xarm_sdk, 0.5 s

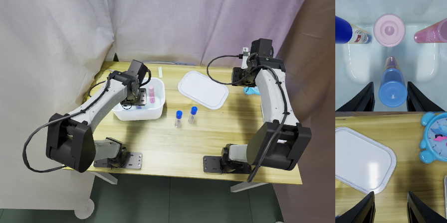R 312 -260 196, 48 -2 -88, -5 -100 0, 41. L 234 171 115, 29 3 -96, 8 -100 -1, 40. Camera -187 26 833, 47 1 -88, 4 -100 2
right.set_servo_cartesian([311.8, -259.6, 195.8, -179.9, -28.7, -2.9])
right.set_gripper_position(351)
left.set_servo_cartesian([234.4, 170.8, 114.6, -179.6, -17.2, 4.6])
left.set_gripper_position(344)

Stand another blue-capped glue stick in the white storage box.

right.set_servo_cartesian([311.7, -259.5, 195.6, -179.9, -28.6, -2.8])
right.set_gripper_position(358)
left.set_servo_cartesian([212.3, 99.9, 189.8, -180.1, -18.5, -9.8])
left.set_gripper_position(465)
